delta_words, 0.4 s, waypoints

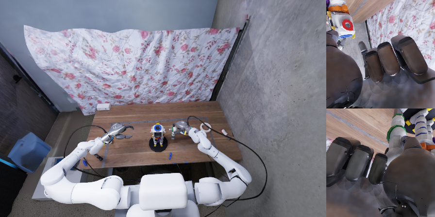R 109 1053 645, -28 96 10, 4 12 -99, 28, tips -45 -137 236, -46 -176 240, -20 -140 138, -1 -142 133, 16 -149 128. L -241 973 579, 57 77 28, 17 -44 88, 42, tips -88 136 214, -88 192 219, -43 152 124, -25 150 119, -8 162 111. Camera 1284, 1 76 65, 100 -1 0

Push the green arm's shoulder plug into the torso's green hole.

R left 15 down 8 near 2 tipnear 1 cw 2 close 28t500500500 L right 0 tipaway 0 open 3t500500500i500500500m500500500
